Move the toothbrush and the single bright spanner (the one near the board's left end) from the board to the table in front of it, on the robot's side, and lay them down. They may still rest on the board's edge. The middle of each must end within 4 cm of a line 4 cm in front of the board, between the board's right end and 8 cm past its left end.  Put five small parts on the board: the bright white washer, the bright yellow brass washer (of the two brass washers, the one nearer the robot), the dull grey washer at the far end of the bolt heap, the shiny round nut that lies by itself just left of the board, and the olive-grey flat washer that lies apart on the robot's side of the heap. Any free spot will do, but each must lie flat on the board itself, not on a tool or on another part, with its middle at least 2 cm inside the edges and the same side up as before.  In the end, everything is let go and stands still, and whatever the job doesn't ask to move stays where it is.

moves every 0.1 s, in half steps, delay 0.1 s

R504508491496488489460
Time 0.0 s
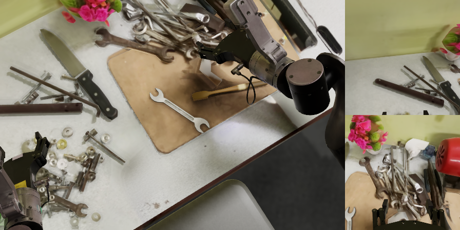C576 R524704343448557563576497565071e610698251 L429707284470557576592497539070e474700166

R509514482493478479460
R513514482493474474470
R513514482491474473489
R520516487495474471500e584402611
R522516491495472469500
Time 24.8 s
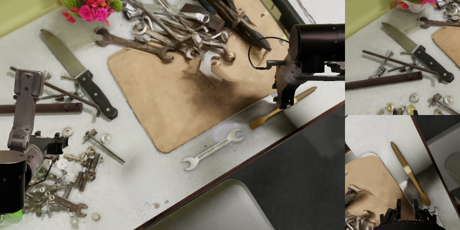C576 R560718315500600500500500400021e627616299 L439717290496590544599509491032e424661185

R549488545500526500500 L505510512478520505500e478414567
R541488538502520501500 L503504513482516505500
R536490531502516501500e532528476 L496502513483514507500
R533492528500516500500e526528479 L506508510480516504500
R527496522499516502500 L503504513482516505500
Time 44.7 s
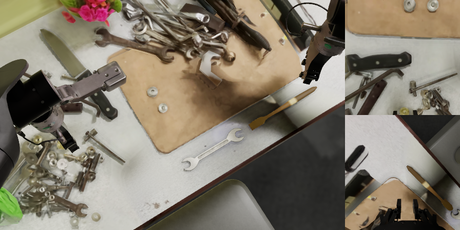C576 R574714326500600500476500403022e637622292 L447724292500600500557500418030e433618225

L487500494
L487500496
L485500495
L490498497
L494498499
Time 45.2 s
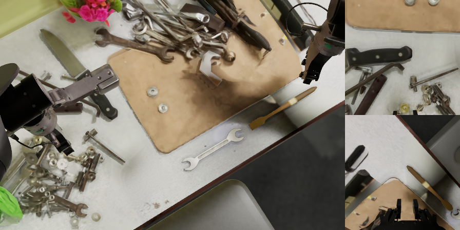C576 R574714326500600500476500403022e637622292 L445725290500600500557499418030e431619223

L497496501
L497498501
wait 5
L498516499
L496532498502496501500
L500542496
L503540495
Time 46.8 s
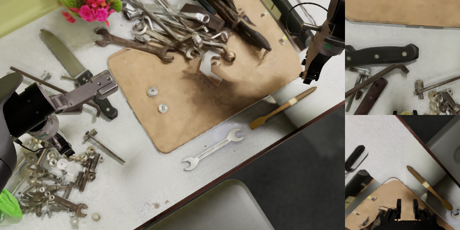C576 R574714326500600500476500403022e637622292 L443733291500600501558501419030e431625224

L502512492
L502512492497500501481
L502512492497500501481
L501512494497500501487
L501512494497500501489
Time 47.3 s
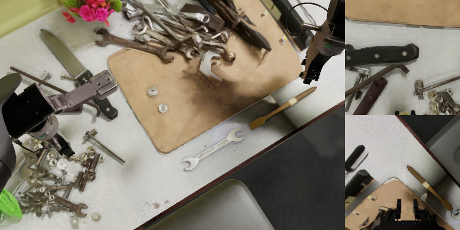C576 R574714326500600500476500403022e637622292 L443733290500600501559501419023e430625223

L499512493498502499489
L500510491498502499489
L500498491
L500486491
L501462494
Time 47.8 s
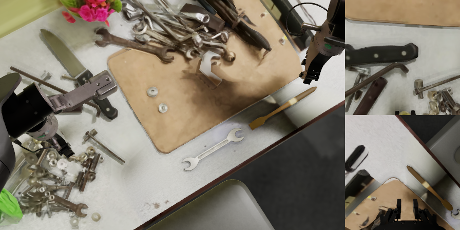C576 R574714326500600500476500403022e637622292 L443733290500600500558500419023e430625223

L502442501
L501460503
L501486503
L504500497
L504500497
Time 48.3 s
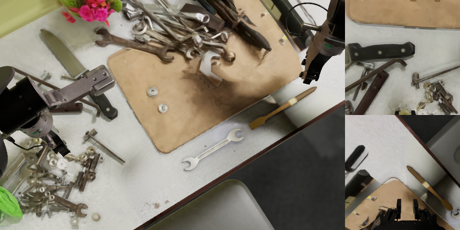C576 R574714326500600500476500403022e637622292 L443725290500600500558500419023e430620222

hold
L531494504500496500490
L561488508500492500490
L554490509
L555498507498498499490
L564500510500494500490
L583500512501494498490
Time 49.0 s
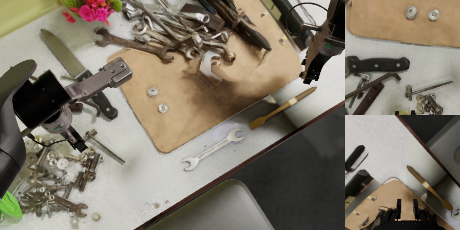C576 R574714326500600500476500403022e637622292 L454723292499600500563501422023e432621225

L581502509499494497490
L581504509498494499490
L580504510498494499490
L555504505e523496525
L550502507501496498490e525492526
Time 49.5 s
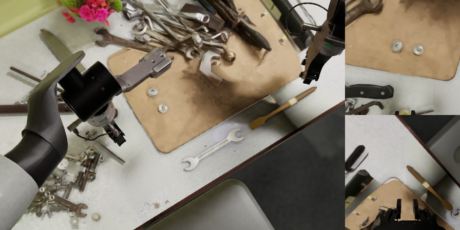C576 R574714326500600500476500403022e637622292 L472723294500600500568500426021e437626231

L553498515501494503493
L574500512500494500500
L551504505
L500500500
L500500500
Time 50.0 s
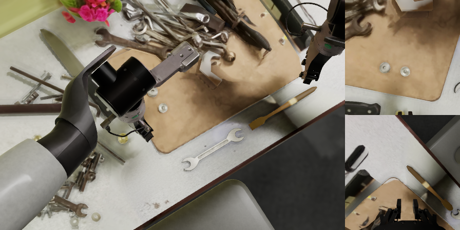C576 R574714326500600500476500403022e637622292 L484723296500600500571500429012e443627237

L505500503
L512500499
hold
hold
hold
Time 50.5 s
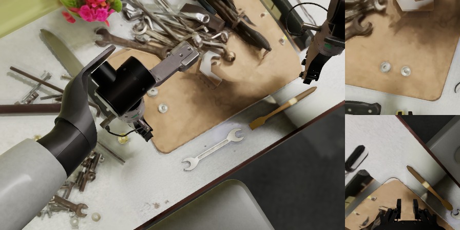C576 R574714326500600500476500403022e637622292 L484723296500600500571501429012e442627237

L482516487500500500520
L461530476500500500520
L460542473498500499514e485490486
L472546480e497490496
L482538491
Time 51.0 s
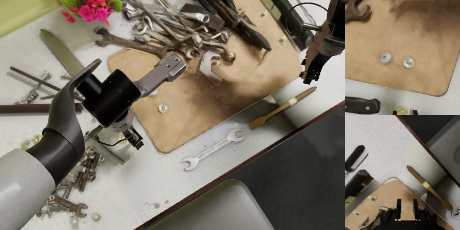C576 R574714326500600500476500403022e637622292 L478729293501600500571500429032e440627234

L493532496
L500522500e514492512
L500514500e518480513
L497506501499502502479
L497506501500502500479
